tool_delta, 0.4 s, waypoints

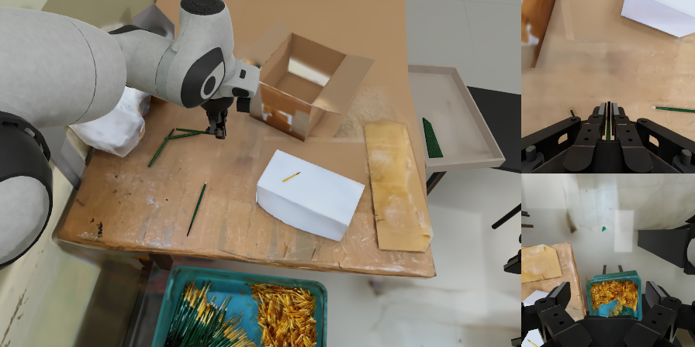R 318 494 105, 1 100 0, -21 0 -98, 85. L -92 710 537, -1 100 0, -15 0 -99, 7. Camera 816, 0 86 51, 100 0 0

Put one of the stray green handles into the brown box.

L564416411508521468493
